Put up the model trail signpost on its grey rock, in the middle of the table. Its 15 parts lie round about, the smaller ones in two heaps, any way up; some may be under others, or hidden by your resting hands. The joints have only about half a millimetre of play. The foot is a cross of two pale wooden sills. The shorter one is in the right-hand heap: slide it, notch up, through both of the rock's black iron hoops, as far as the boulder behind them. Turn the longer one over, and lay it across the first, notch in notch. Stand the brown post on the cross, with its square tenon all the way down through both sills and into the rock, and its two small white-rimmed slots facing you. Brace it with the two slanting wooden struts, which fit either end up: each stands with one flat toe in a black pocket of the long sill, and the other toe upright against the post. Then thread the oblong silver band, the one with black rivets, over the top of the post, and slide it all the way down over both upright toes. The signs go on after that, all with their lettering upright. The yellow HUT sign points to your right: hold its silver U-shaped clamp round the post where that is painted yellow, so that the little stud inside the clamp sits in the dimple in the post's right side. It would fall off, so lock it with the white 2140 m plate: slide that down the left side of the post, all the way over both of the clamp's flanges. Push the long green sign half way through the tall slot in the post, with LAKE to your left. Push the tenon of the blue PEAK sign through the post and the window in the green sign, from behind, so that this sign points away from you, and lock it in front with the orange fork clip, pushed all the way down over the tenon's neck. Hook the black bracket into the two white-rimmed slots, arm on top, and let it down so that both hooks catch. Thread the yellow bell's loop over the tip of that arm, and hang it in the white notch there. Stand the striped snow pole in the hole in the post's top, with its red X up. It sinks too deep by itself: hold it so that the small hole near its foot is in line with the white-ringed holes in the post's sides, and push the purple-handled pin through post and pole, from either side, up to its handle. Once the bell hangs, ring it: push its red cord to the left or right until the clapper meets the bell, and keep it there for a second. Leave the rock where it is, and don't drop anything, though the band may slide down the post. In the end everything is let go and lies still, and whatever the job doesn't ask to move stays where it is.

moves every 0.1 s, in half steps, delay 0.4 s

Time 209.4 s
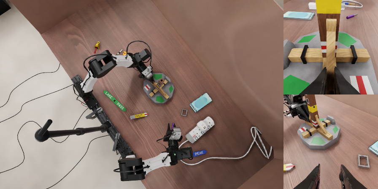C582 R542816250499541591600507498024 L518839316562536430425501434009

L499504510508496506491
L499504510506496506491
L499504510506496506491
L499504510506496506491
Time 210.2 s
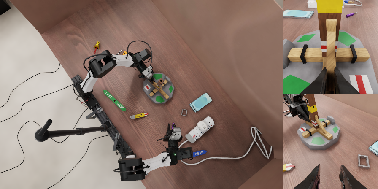C582 R542816250499541591600507498024 L518839316561538430425501434009

L500500504
hold
hold
hold
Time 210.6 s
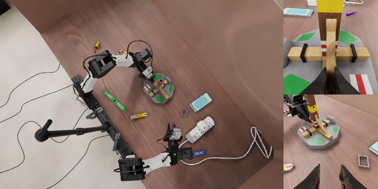C582 R542816250499541591600507498024 L518839316561540431425500434009

L500502500502500502491
L500504498504500506491
L500506500506500506491
L500506504508498506491
L502508502510500507491
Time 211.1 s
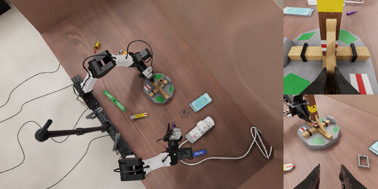C582 R542816250499541591600507498024 L518839317561540432425500434009

L502508500513500509491
L504502500508500506491
L504502500
L504502500
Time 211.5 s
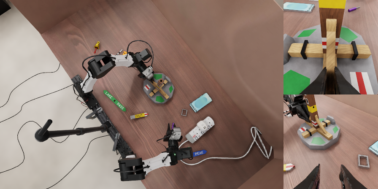C582 R542816250499541591600507498024 L518840317560545434426499433009

L504502500
L504502500
L504502500
L504502500
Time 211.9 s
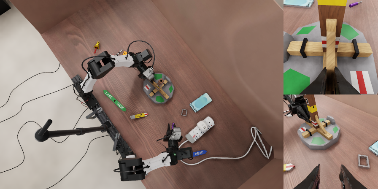C582 R542816250499541591600507498024 L518840317559549436426500432009

L504502500
L504502500
hold
hold
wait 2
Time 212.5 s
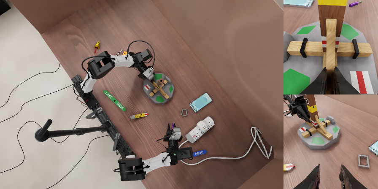C582 R542816250499541591600507498024 L518840317559550436426499432009

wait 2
L500502498500502500525
L500502500500502500525
L500502500500500500518
L500492496496504494500
L502482492492504492500
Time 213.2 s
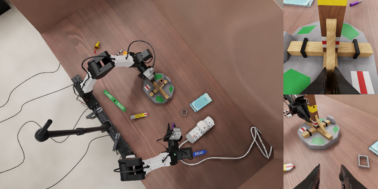C582 R542816250499541591600507498024 L518840317558550436426500432012

L502480492492504492500
L502482492492504492500
L502484494494504494500
L502488498496502494500
